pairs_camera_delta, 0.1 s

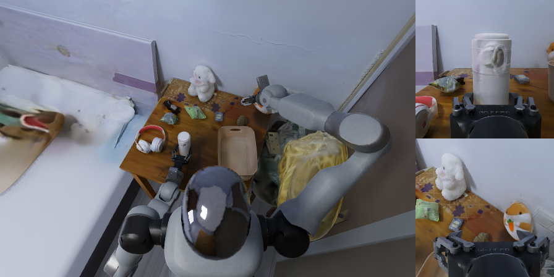R 222 -201 1185, -8 -16 98, 96 -29 3, 102. L -128 38 1331, 19 -75 63, 98 19 -6, 66. Camera 1271, -1 -50 -87

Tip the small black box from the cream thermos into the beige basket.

R: position x=-14 y=+14 z=-6 rotation rx=+1.0 ry=+0.7 rz=-4.7 | L: position x=+8 y=-14 z=-19 rotation rx=+1.8 ry=-1.1 rz=+3.9 grip=-41
